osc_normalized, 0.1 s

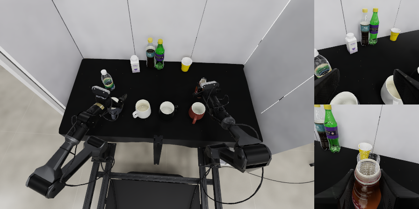R 341 -236 192, 94 19 -29, 22 -97 9, 40. L 232 214 232, 85 -35 -39, -37 -93 2, 88. Camera -192 1 934, 47 1 -88, 5 -100 2

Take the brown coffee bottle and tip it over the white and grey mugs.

[-0.058, -0.024, 0.001, -0.202, -0.049, 0.057, 1.00, 0.000, 0.000, 0.000, 0.000, 0.000, 0.000, -0.78]
